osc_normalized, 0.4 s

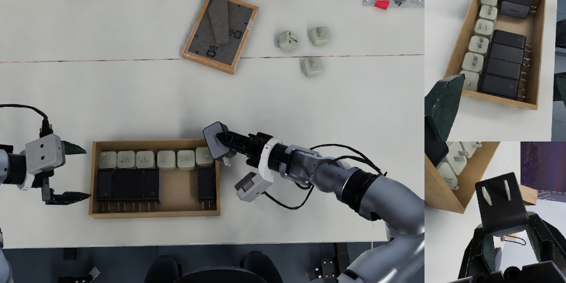R 324 -20 116, 46 80 -38, -5 45 89, 29. L 258 235 138, 9 -76 -64, -98 -19 9, 79. Camera 54 11 917, 31 -1 -95, -2 -100 0

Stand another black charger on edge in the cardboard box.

[-0.139, 0.303, 0.088, 0.363, 0.176, -0.078, 0.55, -0.019, -0.125, 0.038, -0.242, 0.013, 0.085, -0.94]
